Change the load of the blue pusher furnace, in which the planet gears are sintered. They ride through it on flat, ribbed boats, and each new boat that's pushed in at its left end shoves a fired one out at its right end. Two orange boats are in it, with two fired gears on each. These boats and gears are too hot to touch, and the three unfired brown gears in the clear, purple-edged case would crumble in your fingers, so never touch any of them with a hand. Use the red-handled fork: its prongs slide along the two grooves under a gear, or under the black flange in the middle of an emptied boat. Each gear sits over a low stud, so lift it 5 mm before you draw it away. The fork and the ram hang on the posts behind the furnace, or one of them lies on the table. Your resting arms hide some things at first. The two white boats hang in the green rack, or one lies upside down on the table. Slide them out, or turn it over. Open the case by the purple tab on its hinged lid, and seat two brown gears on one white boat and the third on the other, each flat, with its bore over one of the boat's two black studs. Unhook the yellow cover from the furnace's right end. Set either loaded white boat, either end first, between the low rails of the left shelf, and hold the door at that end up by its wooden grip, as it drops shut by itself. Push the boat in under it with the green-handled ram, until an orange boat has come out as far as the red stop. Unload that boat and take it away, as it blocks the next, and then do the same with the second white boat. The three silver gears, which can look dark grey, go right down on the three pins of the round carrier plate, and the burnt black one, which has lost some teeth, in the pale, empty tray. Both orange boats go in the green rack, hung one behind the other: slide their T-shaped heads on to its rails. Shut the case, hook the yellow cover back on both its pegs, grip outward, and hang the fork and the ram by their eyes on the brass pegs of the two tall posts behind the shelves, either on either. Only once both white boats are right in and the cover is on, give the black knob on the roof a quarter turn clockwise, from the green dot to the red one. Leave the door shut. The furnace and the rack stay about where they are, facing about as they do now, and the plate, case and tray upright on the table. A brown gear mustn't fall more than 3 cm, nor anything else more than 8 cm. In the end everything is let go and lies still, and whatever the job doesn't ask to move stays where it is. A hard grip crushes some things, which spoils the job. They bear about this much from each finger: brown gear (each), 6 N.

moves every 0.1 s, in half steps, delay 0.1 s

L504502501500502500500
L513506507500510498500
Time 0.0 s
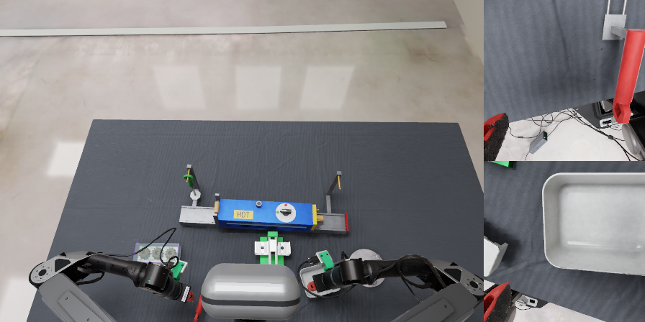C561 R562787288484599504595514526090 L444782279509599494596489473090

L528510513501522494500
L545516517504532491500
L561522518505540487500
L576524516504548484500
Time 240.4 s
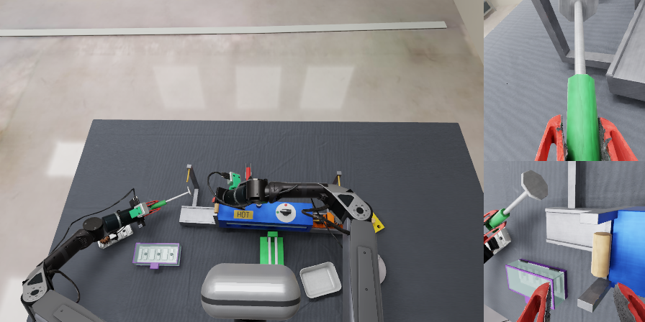C561 R475764353446582520583555496040 L415790361575542551539535415018

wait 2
L496512509494494499490
L477538538479474491490
L458570568465454484490
L445590578459444480490
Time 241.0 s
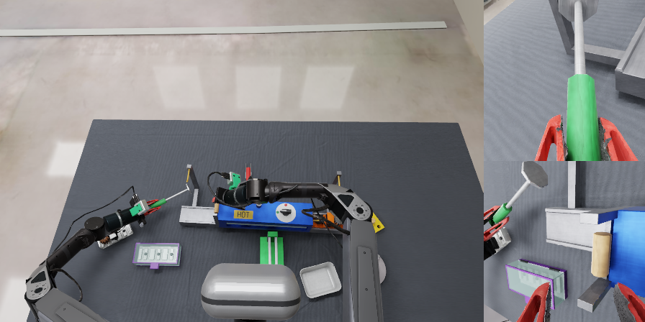C561 R475764353446582520583555496040 L412795365571544555550524416018

L456586566466448480490
L478562542476466486490
L496532518489486493490
L501508506
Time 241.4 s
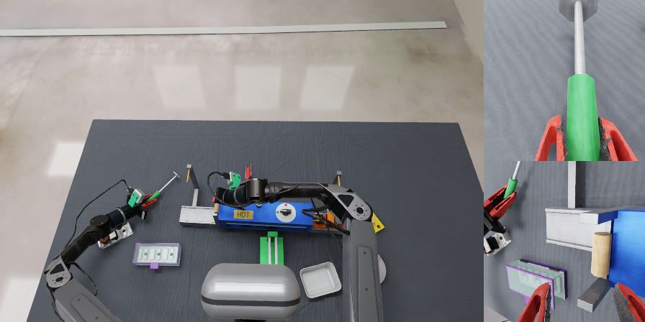C561 R475764353446582520583555496040 L404808376559549565574500433018

L497502503
L493500504
L493500504
L495500503
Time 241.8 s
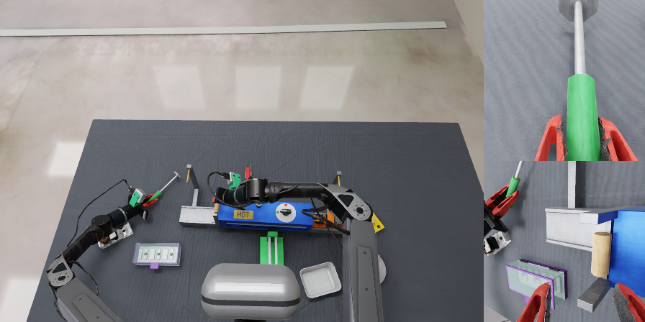C561 R475764353446582520583555496040 L404809377558549565575499434018

hold
L498508501
L500516500
L503524497
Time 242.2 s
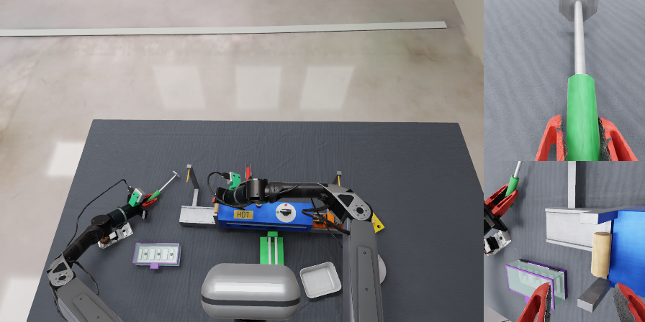C561 R475764353446582520583555496040 L403810377558549566575500434018

L505526497
L505520497
L504512499
L504508499
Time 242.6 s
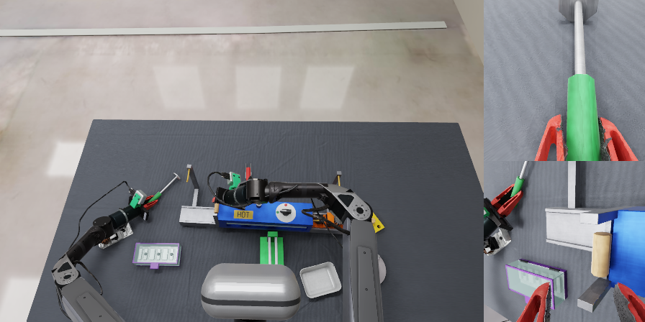C561 R475764353446582520583555496040 L403814377558549565575499434018

L502508499
L502506499500502500520
L501506496500502500520
L501504496500500500516
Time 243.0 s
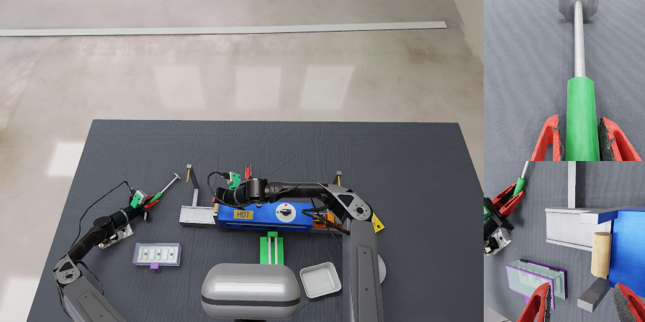C561 R475764353446582520583555496040 L404814377558549565575499434028

L501504496
L499504498
L498504500
hold
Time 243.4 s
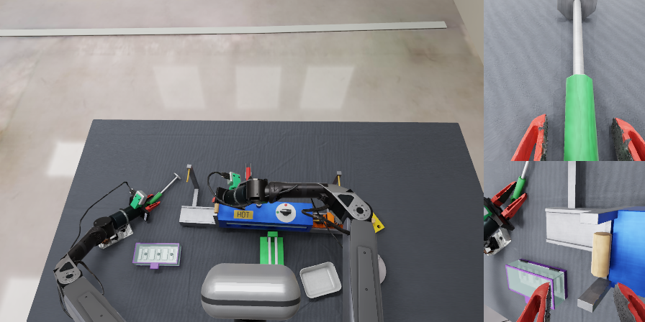C561 R475764353446582520583555496040 L404815377558549565575499434037

L495490495
L490480491
L487480495
L481478495
L484472496
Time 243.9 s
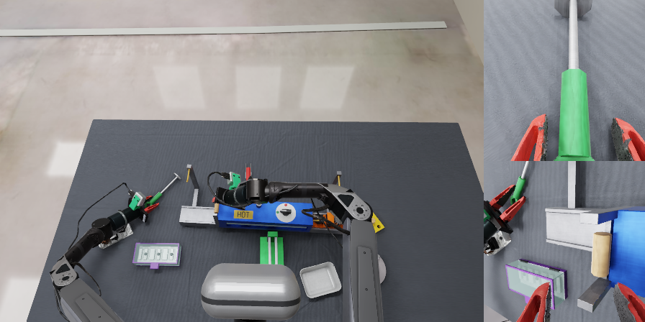C561 R475764353446582520583555496040 L403813375558549565575499434037

L486466497
L485464501
L487464501
L489464502
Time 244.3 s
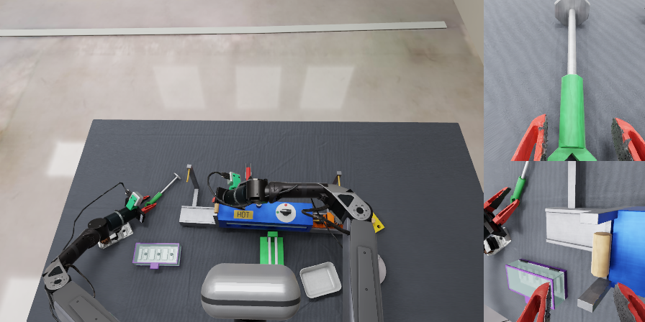C561 R475764353446582520583555496040 L402809373558549565575498433037

L491474504
L492484506
L497492505
L497494505
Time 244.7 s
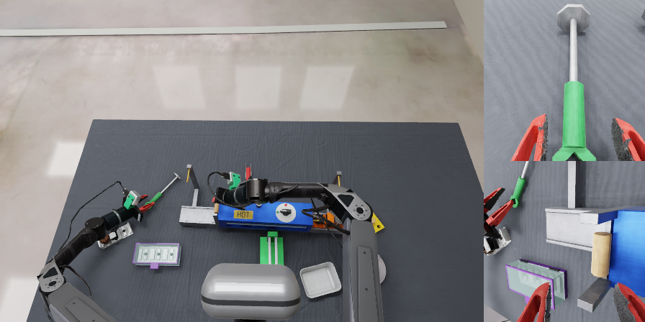C561 R475764353446582520583555496040 L401806373558549565575499434037

L497492505
L497494503
L498496501
hold
hold
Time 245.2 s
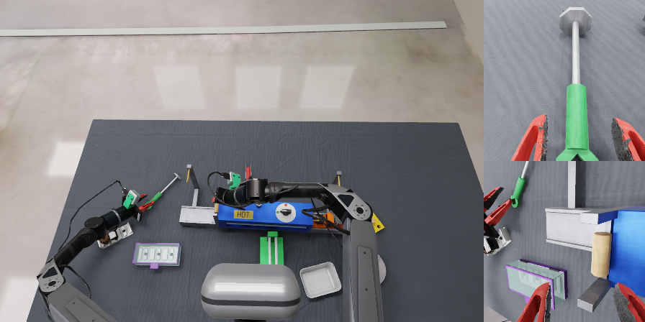C561 R475764353446582520583555496040 L400805374558549565575499434037

hold
R503506521503504505500
R518520572513514515500
R547540632525524524500
R588570660529532525500
R619582651530530519500
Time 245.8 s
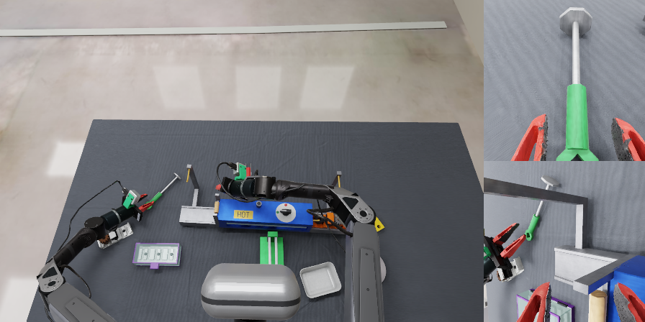C561 R482769374439568541573568497040 L400805374558549565575499434037

R621580614526522510500
R589558568518514504500
R543530528508506502500
R505508503
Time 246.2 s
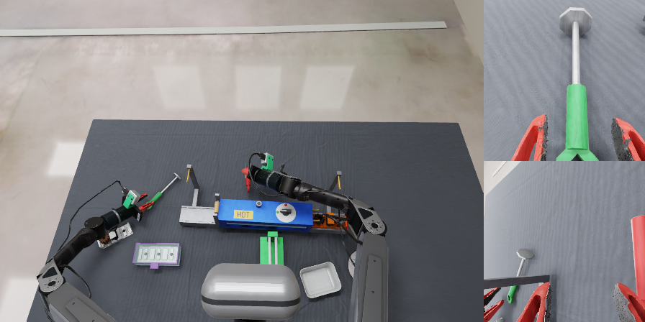C561 R500780390442559556570571498040 L400805374558549565575499434037

R494498499
R496500499
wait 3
R510534509502504499500
R538600521505508497500
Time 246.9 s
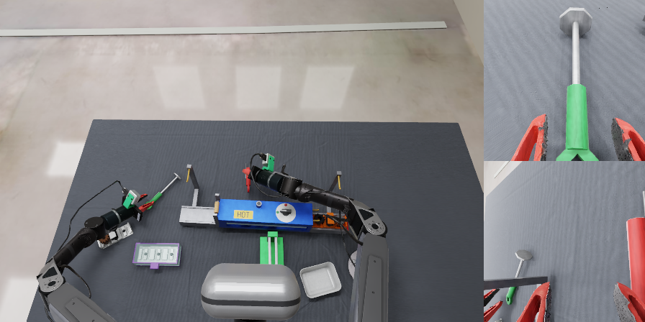C561 R500781392441557557570572500040 L400805374558549565575499434037

R552630516501510496500
R536590502497508497500
R510526500
R503490507
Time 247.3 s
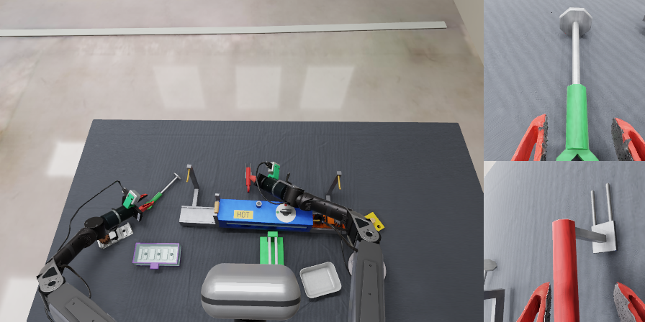C561 R507799393445558560571570496040 L400805374558549565575499434037

R501494502
hold
hold
R493502511500498500500
R485504519
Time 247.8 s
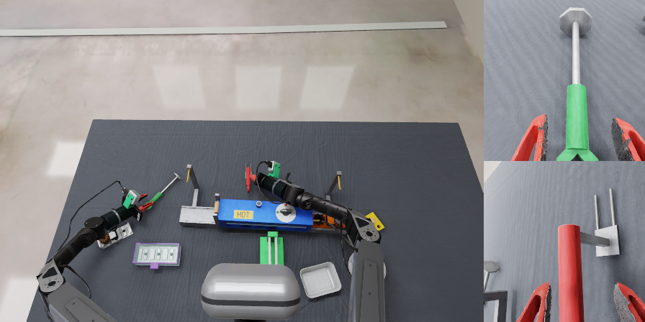C561 R507798394444558560571571498040 L400805374558549565575499434037

R486504515
R481502512502496500500
R479504518
R486504515
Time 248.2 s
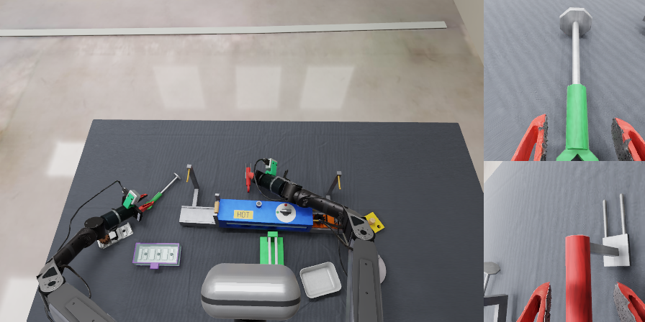C561 R504799397444557559571570499040 L400805374558549565575499434037

R483506510
R485512511
R485518513
R481518512
